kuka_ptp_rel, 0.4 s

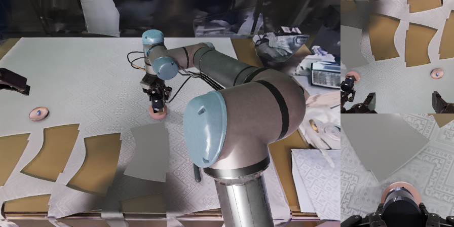R joints 111 -46 64 -107 -89 47, 669 64 91, -1 0 -100, 44 90 -1, 57. L joints 73 -127 113 -103 -82 -14, 369 390 423, 48 -1 -88, 2 100 0, 88. Camera 3 -4 760, 66 1 -75, 1 -100 0

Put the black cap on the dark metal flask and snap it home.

R: PTP_REL {A1 0.00, A2 0.03, A3 -0.05, A4 0.02, A5 0.00, A6 0.00}
R: GRIP(16.7)
